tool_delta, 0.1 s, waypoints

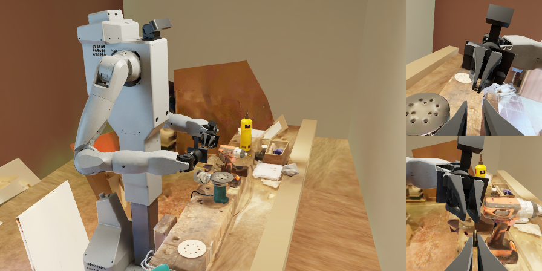R 3 687 1681, 36 7 93, 93 0 -36, 5. L 17 685 1736, -14 1 -99, -97 -22 14, 17. Camera 944, 0 34 94, 100 0 0

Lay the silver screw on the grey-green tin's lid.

R500500500501500501495 L501500505500499500501
